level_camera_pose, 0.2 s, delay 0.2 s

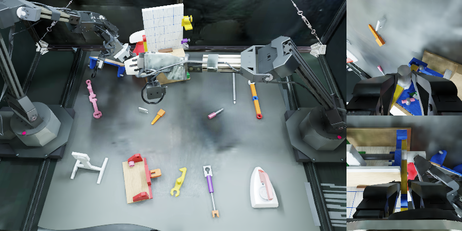R -96 670 653, -13 72 68, -98 1 -20, 10. L -123 721 652, 59 72 -37, -17 55 82, 19. Camera 810, -1 84 54, 100 1 0
R476667413487572568402501480010 L469680413559572463483555582019

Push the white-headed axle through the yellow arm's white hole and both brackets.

R476668413487572568402501480026 L469680413559572463483555581036
